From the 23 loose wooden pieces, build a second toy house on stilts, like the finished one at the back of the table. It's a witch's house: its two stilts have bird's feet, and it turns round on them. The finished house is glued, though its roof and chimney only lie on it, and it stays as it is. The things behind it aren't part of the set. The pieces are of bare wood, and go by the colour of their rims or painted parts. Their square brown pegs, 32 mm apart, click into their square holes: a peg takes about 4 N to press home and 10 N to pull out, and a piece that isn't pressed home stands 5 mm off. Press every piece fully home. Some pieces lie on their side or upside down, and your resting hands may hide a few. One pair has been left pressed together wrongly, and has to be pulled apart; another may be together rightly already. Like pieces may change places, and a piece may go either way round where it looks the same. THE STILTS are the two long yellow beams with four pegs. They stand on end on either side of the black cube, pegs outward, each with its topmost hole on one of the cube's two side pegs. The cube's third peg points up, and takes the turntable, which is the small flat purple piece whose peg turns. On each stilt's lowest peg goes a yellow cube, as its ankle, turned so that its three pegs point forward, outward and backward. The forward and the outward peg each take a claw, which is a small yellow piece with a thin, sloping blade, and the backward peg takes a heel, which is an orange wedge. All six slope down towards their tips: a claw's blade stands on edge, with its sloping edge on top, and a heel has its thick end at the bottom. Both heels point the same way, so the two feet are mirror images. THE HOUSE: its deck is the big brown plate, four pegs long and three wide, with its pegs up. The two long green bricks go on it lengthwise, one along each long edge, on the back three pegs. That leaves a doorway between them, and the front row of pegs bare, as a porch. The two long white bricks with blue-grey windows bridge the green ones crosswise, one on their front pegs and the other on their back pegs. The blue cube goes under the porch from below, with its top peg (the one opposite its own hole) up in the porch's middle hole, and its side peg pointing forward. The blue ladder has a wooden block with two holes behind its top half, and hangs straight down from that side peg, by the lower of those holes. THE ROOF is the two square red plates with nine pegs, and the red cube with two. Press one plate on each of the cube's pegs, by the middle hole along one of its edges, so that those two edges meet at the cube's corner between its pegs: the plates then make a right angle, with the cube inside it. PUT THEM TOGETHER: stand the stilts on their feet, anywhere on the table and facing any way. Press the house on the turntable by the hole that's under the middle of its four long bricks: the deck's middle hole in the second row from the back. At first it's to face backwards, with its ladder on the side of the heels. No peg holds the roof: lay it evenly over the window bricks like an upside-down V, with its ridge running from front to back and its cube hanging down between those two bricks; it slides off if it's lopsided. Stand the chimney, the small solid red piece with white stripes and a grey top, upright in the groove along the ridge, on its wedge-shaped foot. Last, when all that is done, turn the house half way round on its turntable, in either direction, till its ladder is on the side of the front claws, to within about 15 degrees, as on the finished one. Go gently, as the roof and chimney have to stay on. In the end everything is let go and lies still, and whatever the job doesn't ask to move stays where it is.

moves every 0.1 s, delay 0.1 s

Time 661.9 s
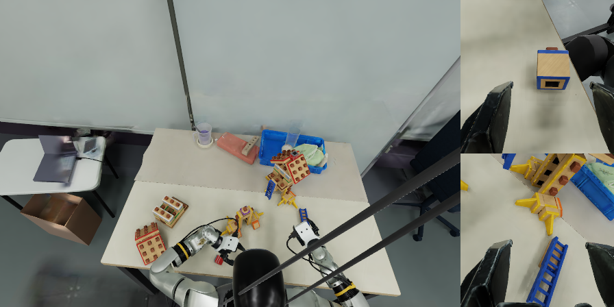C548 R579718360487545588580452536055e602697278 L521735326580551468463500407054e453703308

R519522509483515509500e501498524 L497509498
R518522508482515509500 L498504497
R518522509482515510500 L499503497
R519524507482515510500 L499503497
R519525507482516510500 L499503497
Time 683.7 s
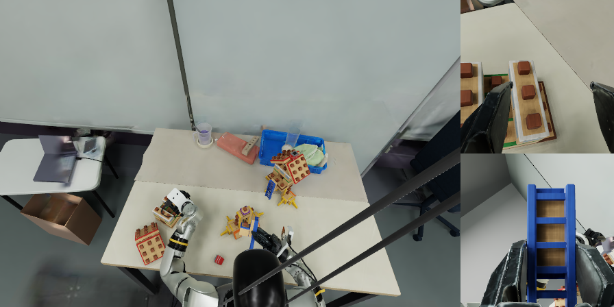C548 R525685337421458546512561578031e581723279 L447716383438546564562479575054e459708312

L497515499491492506500
L498514501491492506500
L498511500492494505500
L498508500493495505500
L499506501494496505500
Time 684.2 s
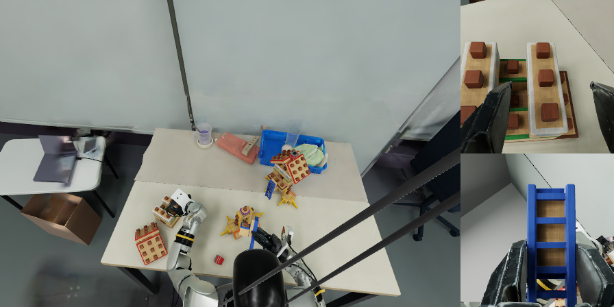C548 R525685337421458546512562578031e581723279 L446724382430550550554491584054e463708315

L500505502495497505500
L499505502495497504500
L499504502495497504500
L499503502496498504500
L500500502497500504500
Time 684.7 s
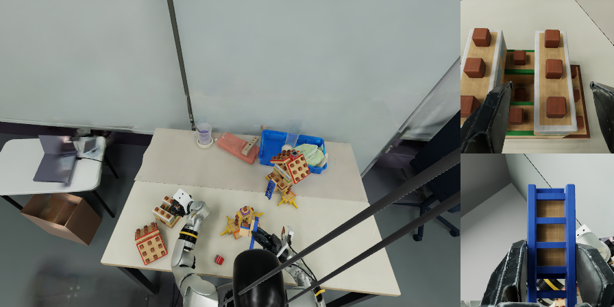C548 R525685337421458546512562578031e581723279 L446728382426552542548498588054e466708318

L501497502498501503500
L502495503499501503500
L502494503499501503500
L501495503499502503500
L501494503500502503500
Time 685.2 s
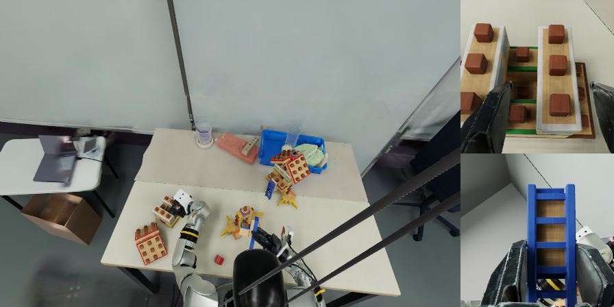C548 R525685337421458546512562578031e581723279 L446729382425552540547500588054e467708318

L501496502
L500496502
L500497501
hold
hold
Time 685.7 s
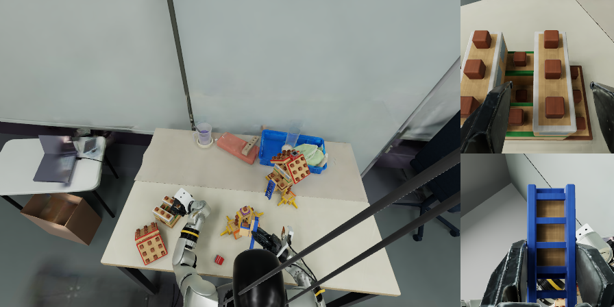C548 R525685337421458546512562578031e581723279 L446728382424550541548501588054e467708319

hold
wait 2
L495506504
L491512507501501500500
L487515508
L489513508
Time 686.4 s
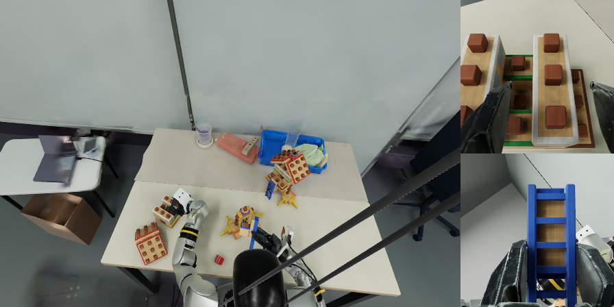C548 R525685337421458546512562578031e581723279 L444730384424550542549500587054e467707319

L490512506
L494508504
L496506504
L497505504
L496505504
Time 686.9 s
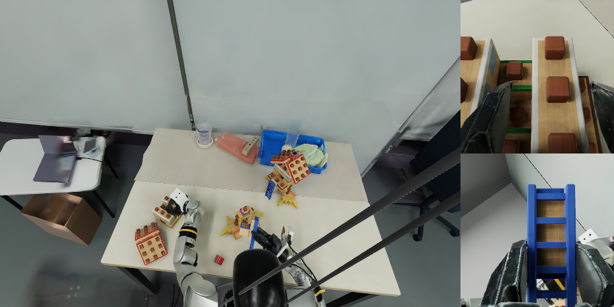C548 R525685337421458546512562578031e581723279 L440734386424550542549500587054e468706320

L497504503
L497504503
L497505504
L498504504
L499503502
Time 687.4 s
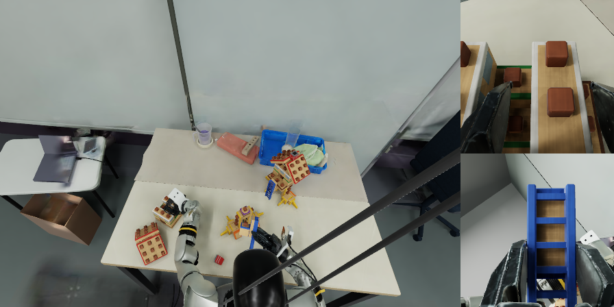C548 R525685337421458546512562578031e581723279 L438735387424550542549500587054e469705321

L501501501500500500460
L502500501500500500460
L502500501500500500460
L501500501500500500469
L502500501500500500469
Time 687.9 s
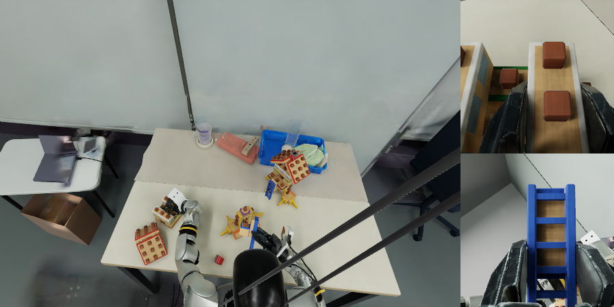C548 R525685337421458546512562578031e581723279 L437736387424550542549500587031e469705322

L502500500500500500469
L501500500
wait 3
R500502503504501494490 L502486502501501500490
R500504505509502488490 L502472503502502500490
R500506507513504483490 L507465500507508498490
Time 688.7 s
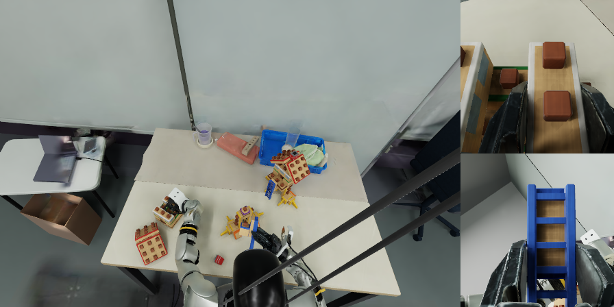C548 R525686337420459545514560579031e582723280 L439734388425550543550501587031e468705321

R500508508514504482490 L509465496511513496490
R501508509514504482490 L518466496514518493490
R501508509514505482490 L522464498515519492490
R502507509514505483490 L519463496515518492490
R502506509515505483490 L519463495515518493490
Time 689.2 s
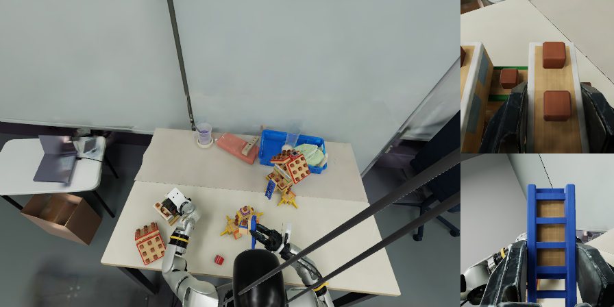C548 R525689340413472541530537588031e586720285 L444723385439547564566487574031e459707312

R502506510515504483490 L519463494515518492490
R502506510516504483490 L518463493515518492490
R502506510516504483490 L517463493515518492490
R502506509516504483490 L516462493515517493490
R502506509515504482490 L516461493515517493490
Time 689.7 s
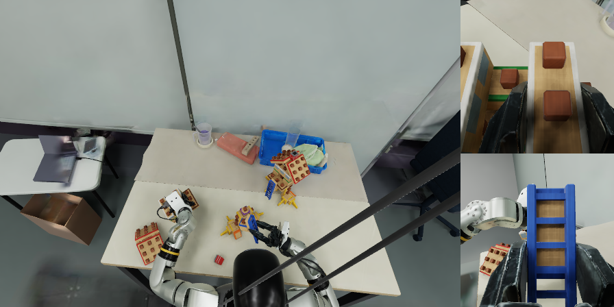C548 R525692343410485540539509592031e589717289 L453711382464539585582469549031e452707302

R502506509515504483490 L516462492515517493490
R502505509516503483490 L516463491515518493490
R502505509516503483490 L517463491515518492490
R502505510516503483490 L518464490516517493490
R503505510516504483490 L520466489516517493490e500506489
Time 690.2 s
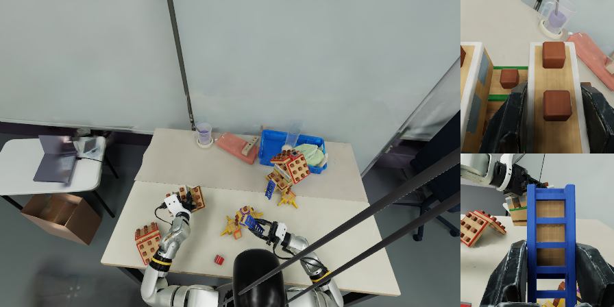C548 R525695346409499541540479589031e591714292 L462700378493525597588455518031e448705295

R503505510516504483490 L520468487516517493490e502509490
R503505510516503483490 L521470487515517493490
R502504510517503483490 L521475485514517493490
R503504511517503482490 L523477485514518493490
R503503510515503483490e507487508 L524482484514518493490
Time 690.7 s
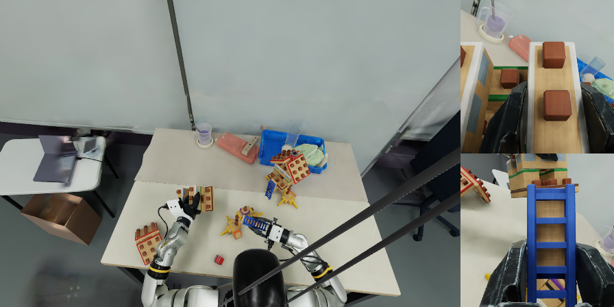C548 R525698349411512544533450580031e593710295 L474691373522506597583447485031e449709291

R503503509514503485490 L525484484515517493490e510515493
R503501507509502491490 L524488483515516493490e512517494
R502498505506502496490 L524490483514516494490
R502496504504502499490 L524492483514517495490
R503497504503502499490 L524494485513516494490
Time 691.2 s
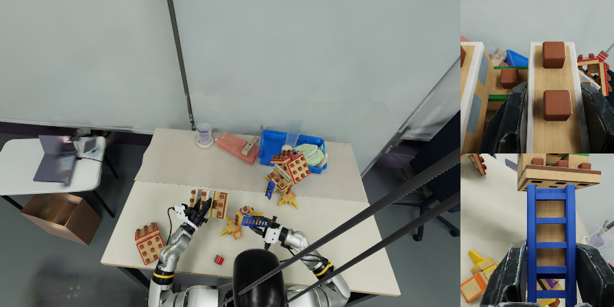C548 R525700351414519547525436573031e595707297 L487688366548486587569445453031e453714288

R503496504503501499490 L515495489509511495490
R502496504 L510497493507508496490
R502496504 L508497493506507496490
R502498503 L508498494506507496490
R502499502 L506496495506505496490
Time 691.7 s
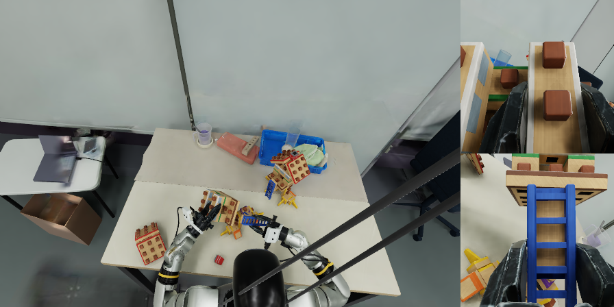C548 R526700351414519548525435571031e595707298 L496688362562474574556448435031e456718288

L504496497505503497490
L502497499503501497490
L502498500502500498490
L502499501
L502499501502499498490
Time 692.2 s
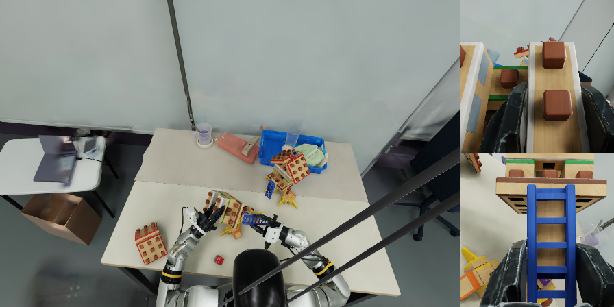C548 R526699352415519548525434571031e595707298 L499689361565471570552450431031e458719289

L499498501502499498490
L497497501502499498490
L496496500
L496495499502499497490
L495495499501499497490
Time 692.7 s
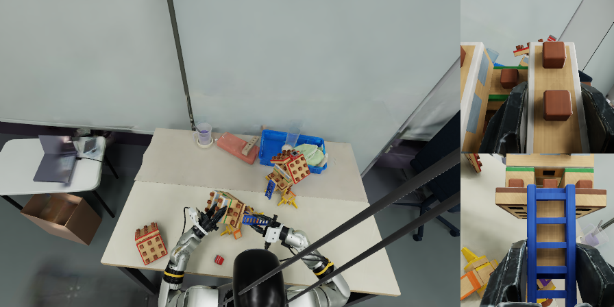C548 R526699352414519548525434571031e595707298 L501690362565471570552450431031e459720289

L495495500
L496496499
L497496499
L498498500
hold
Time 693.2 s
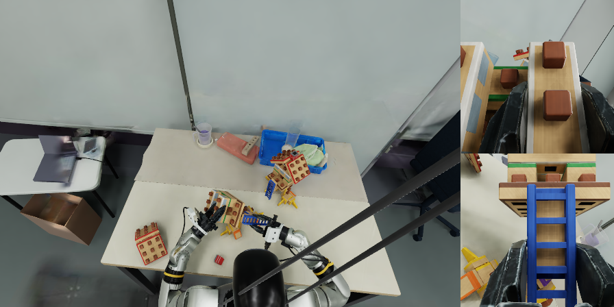C548 R526699352414519548525434571031e595707298 L500689362563469571552449431031e459720289

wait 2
L502502499
L504504498499500499490
L506506498
L507507498498500499490
L507507499
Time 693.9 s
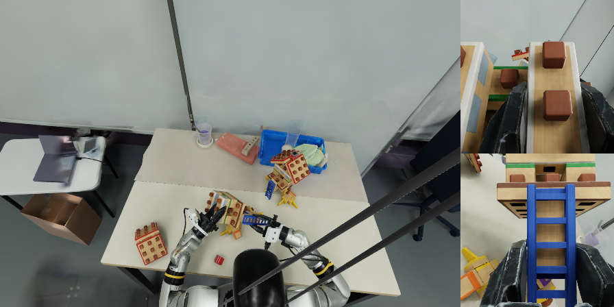C548 R526699352414519548525434571031e595707298 L500690361563468571551448431031e460720288

L508507499
L507505499
L504504499
L503503499
L502503500
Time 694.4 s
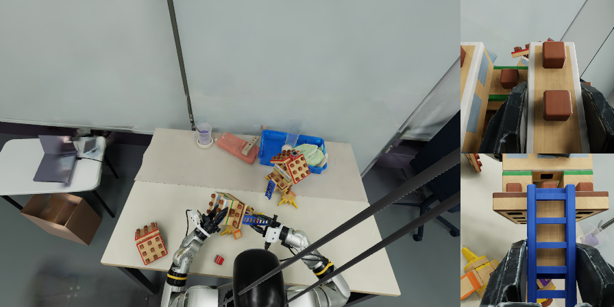C548 R526699352414519548525434571031e595707298 L502691361562468571551447432031e461721287

L502502500
L502502500
L502502500
L502501500
hold
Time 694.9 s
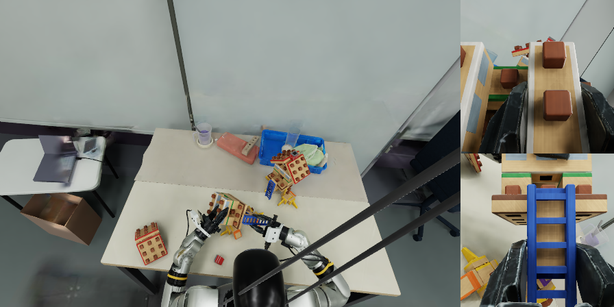C548 R526699352414519548525434571031e595707298 L502691361563468571551447432031e461722287

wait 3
R500499500 L500501500
R500499500 L500501499500499501490
L500501500
L500501500
L501501500
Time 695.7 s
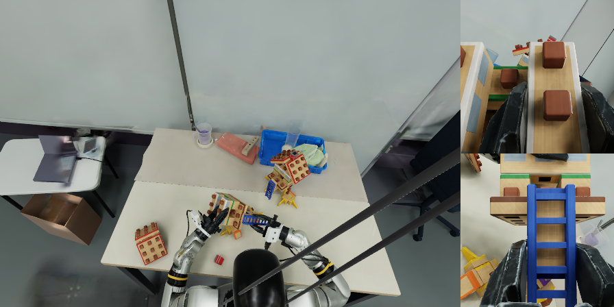C548 R526699352415519548525434571031e595707298 L503692361562469572552448432031e461722287

L502501499
L502501499
L502501499
L502501500
L502502501
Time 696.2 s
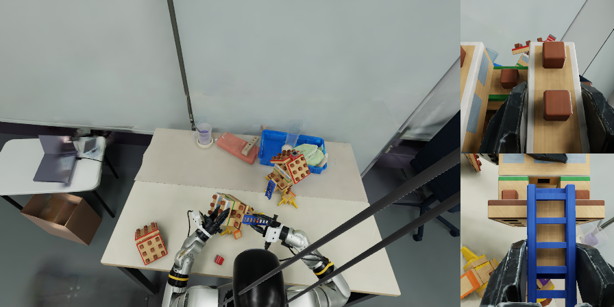C548 R526699352415519548525434571031e595707298 L504692360562469572552448432031e462722287

L502502501
L503502501
R498498498 L503504501499501500490
R496497497501499501490 L504505501
R496496497501499502490 L503506501498502499490
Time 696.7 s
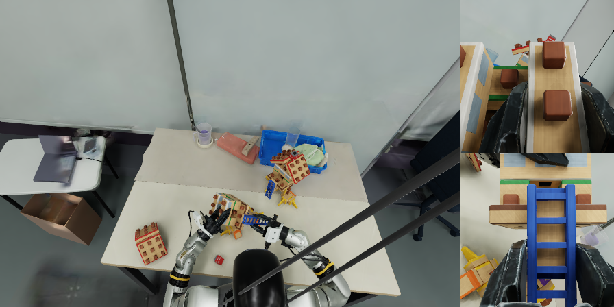C548 R526699352415519548525434571031e595707298 L504692360562469572552448432031e463723287

R496495497 L503507501498502499490
R496495497 L504507501
R497496497 L506508502
R496495496502497502490 L507508501498502501490
R494493495503496503490 L506509501497503501490
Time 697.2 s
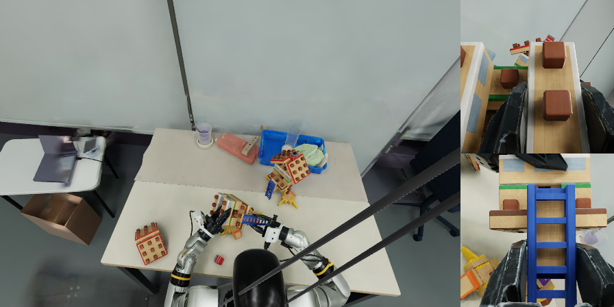C548 R526699352415520549526434571031e595707298 L505693361562467571550446432031e463723287

R494492494503496503490 L506509500497503501490
R493492495503496503490 L506510501496503501490
R492491493504496503490 L506511500496503501490
R492490492504495503490 L506512501496503501490
R491488491504495504490 L507513500495504501490
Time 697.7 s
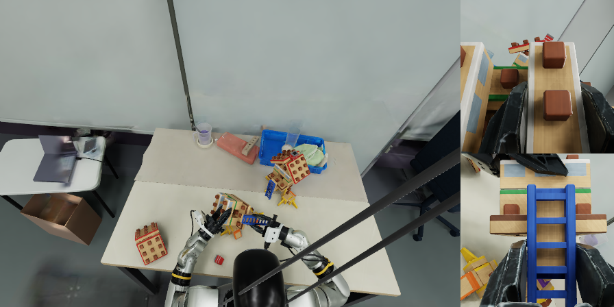C548 R526699352415519549525434570031e595707298 L505694361563467570549446431031e464723288

R490487491504494504490 L507513500495504501490
R489486490505494504490 L508514500494504501490
R488485489505493505490 L508515500494504501490
R490488490504494504490 L507513499495503502490
R500500500500500500490 L500500500500500500490
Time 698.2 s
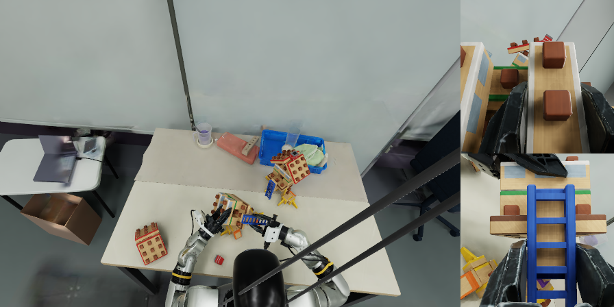C548 R526699352415520549525434570031e595707298 L505694362563466570547445431031e464723288

hold
hold
R498498499 L501502499
R498498499 L501502499
R500500500500500501490 L500500499500499501490
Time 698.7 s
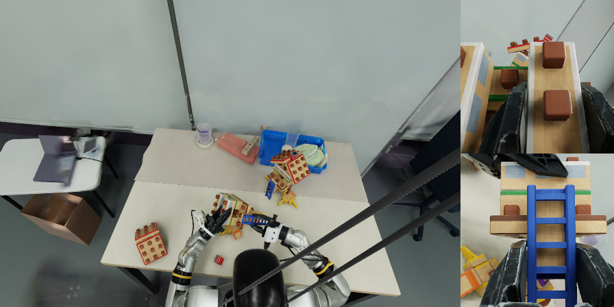C548 R526699352415520549525433570031e595707298 L506694362563466570547445431031e464723288

R501503501499501500490 L499497499501498502490
R502503501 L499497499
R503505502498502499490 L498497500501498500490
R505507504497502499490 L498497500
R504507504497502499490 L498498500
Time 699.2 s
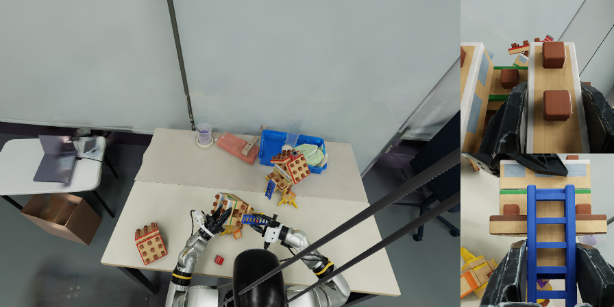C548 R526699352415519549525433570031e595707298 L506693362562467571549446431031e464723288

R504507503497502499490 L498498500
R504507503497502498490 L498498501
R504507503497502498490 L498498501
R504507503497502498490 L498498500
R504507503497502498490 L498498500
R504506503498502499490 L498498500
R503505503 L498497501
R503505502 L498497501
R502504502 L498497501
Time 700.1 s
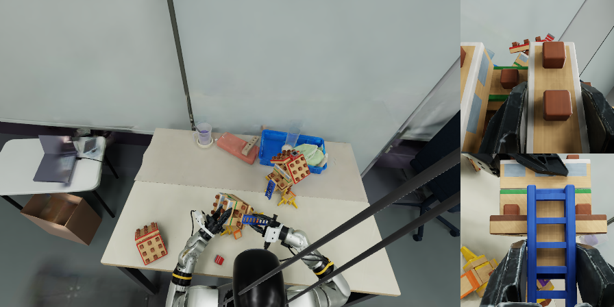C548 R526699352415520549525434571031e595707298 L506694362562467571549446432031e464723288

R502503501 L498497501
R502503501 L498497501
R501503501 L498497500
R499500499499500500520 L499499500
R497498498500499500520 L501500500500500500490
R505496492501498500516
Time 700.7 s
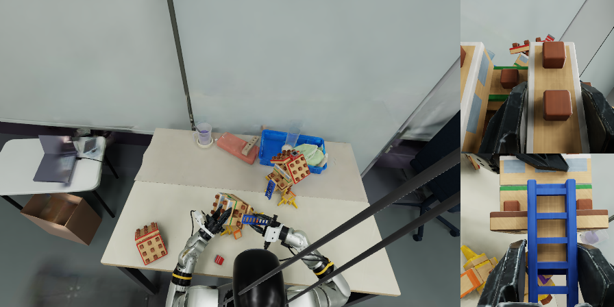C548 R527700353416521550526435571040e596707297 L505693362561466571550447432031e464723288

R510490485503496501500 L506506499498503502490
R521488480504496504500 L505506499498502502490
R527486478505497506500 L504505499
R520488482505497505500 L504505500
R522491486505497506500 L500508507
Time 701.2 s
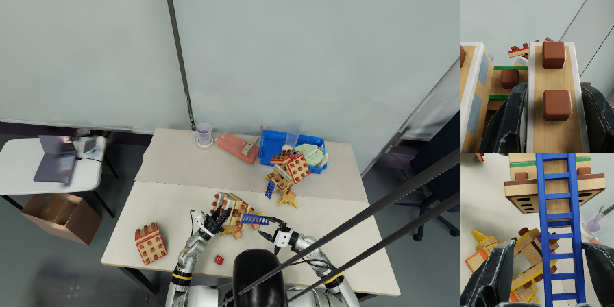C548 R536702348417522551528438573050e598706288 L505693362561465571550447431031e464723288

R526496488505498507500 L499513512498502503490
R523499490504499507500 L499513512498502502490
R519496491506499506500 L507509508497504509490
R518497491505498506500 L517504504498506516490
R517499491504498506500 L523501502497508521490
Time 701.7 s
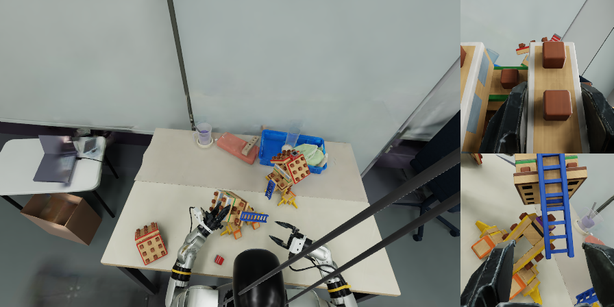C548 R547704344416515552533439572050e598707278 L505695366565470570552450431031e463722292

R513498492504498505500 L523500500497507522490
R506495494504498503500 L523500499496507522490
R501493496504499502500 L522501499496507521490
R498493496503498502500 L521501499496507521490
R497493496503498502500 L520502499495507522490
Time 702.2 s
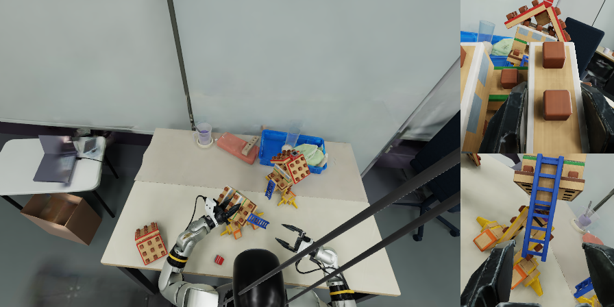C548 R552705343416512552536440572050e596709275 L514692366577495563558467426031e458713304

R497493496503498502500 L519502499495506522490
R497493497503498501500 L518503500495505522490
R497495497503499501500 L516506502495505522490
R497496498 L515505503495505523490
R498498499 L514505504495504523490
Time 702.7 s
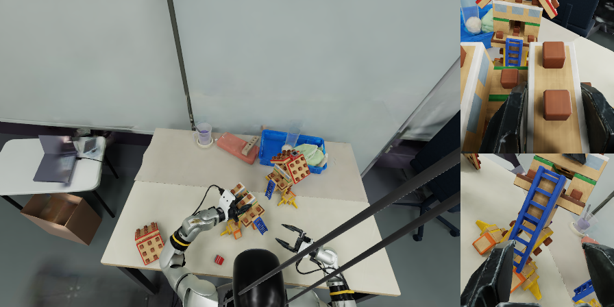C548 R551704343415510552536439571050e596709275 L525690365582522553557486419031e458700317

L513507504495503522490
L507506504495501515490
L505507504496500512490
L505506504497500511490
L507503504498501510490
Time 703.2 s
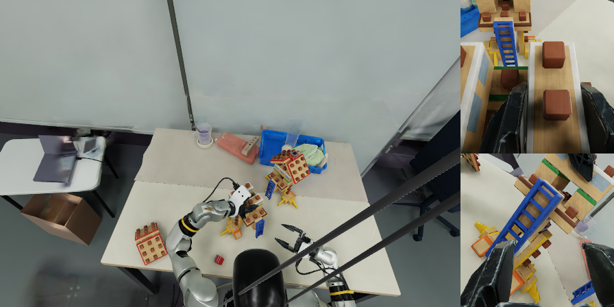C548 R551703342415509552536439570050e596709275 L531691365576544547554497416031e464688326

L503503505498499507490
L498506505499498504490
L496506505499497502490
L497506505e496499498
L497506506e495499498
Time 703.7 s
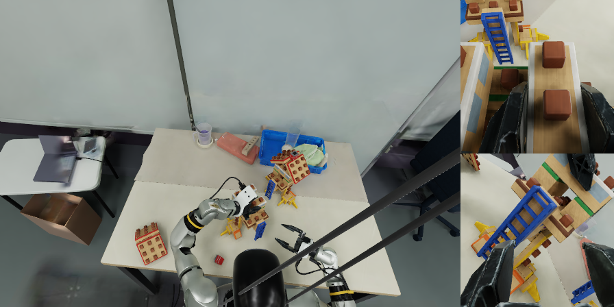C548 R551704342415509552536439570050e596709275 L533693365574551544551499414031e467686328

L497503505
L498499503
L497498504
L496498505
L496497505
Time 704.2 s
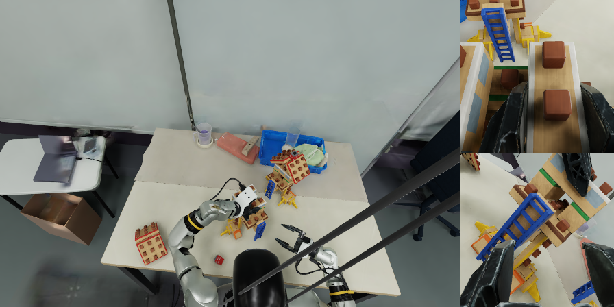C548 R551704342415509552536439570050e596709275 L533695365573552544552500415031e466685327

L496497505
L496497505
L497497504
L498497502
L500498501
